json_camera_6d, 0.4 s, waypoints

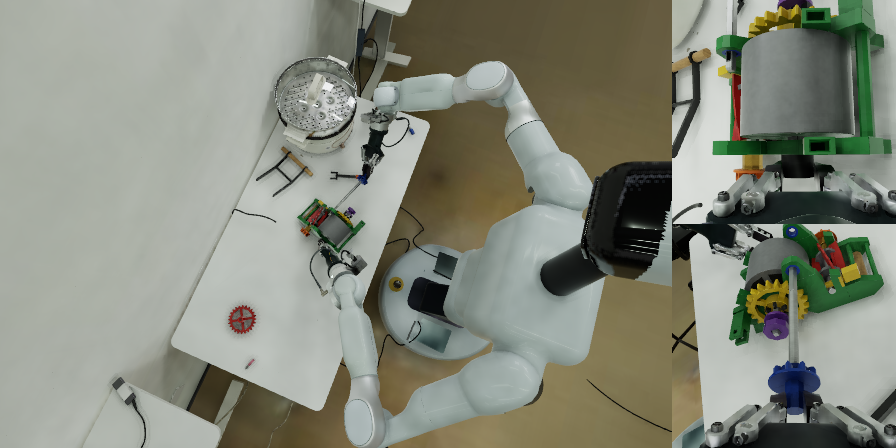R 112 -174 1324, -22 87 45, -64 -48 61, 16. L -52 72 1302, -31 -44 84, 54 65 53, 27. Camera 1336, 0 -23 -97
{"right": {"position": [0.112, -0.174, 1.324], "rotation": [-0.738, 0.151, -0.657, -0.638, -0.475, 0.606], "gripper": 0.016}, "left": {"position": [-0.052, 0.072, 1.302], "rotation": [0.784, -0.620, -0.033, 0.539, 0.652, 0.534], "gripper": 0.027}}

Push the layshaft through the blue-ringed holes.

{"right": {"position": [0.085, -0.145, 1.318], "rotation": [-0.751, 0.138, -0.646, -0.628, -0.451, 0.634], "gripper": 0.000}, "left": {"position": [-0.053, 0.073, 1.302], "rotation": [0.783, -0.621, -0.033, 0.539, 0.652, 0.533], "gripper": 0.000}}
